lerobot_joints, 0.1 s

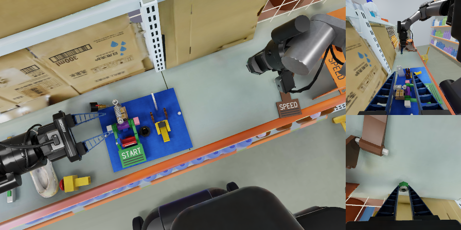R joints -85 -91 88 -103 -93 55 111, 431 -332 33, 27 6 -96, -23 97 0, 24. L joints -34 79 -36 -95 -12 -63 20, 359 136 177, 7 -99 -12, -99 -5 -16, 41. Camera 205 11 846, 18 -6 -98, -33 -94 0
{"right_j1.pos": -85.1, "right_j2.pos": -90.8, "right_j3.pos": 87.9, "right_j4.pos": -103.0, "right_j5.pos": -92.8, "right_j6.pos": 55.4, "right_j7.pos": 111.4, "right_grip.pos": 24, "left_j1.pos": -33.7, "left_j2.pos": 79.0, "left_j3.pos": -36.5, "left_j4.pos": -95.0, "left_j5.pos": -12.0, "left_j6.pos": -63.3, "left_j7.pos": 20.2, "left_grip.pos": 41}

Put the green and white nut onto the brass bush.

{"right_j1.pos": -85.0, "right_j2.pos": -91.6, "right_j3.pos": 88.1, "right_j4.pos": -104.3, "right_j5.pos": -92.5, "right_j6.pos": 55.0, "right_j7.pos": 111.8, "right_grip.pos": 0, "left_j1.pos": -33.7, "left_j2.pos": 79.0, "left_j3.pos": -36.5, "left_j4.pos": -95.0, "left_j5.pos": -12.0, "left_j6.pos": -63.3, "left_j7.pos": 20.2, "left_grip.pos": 41}
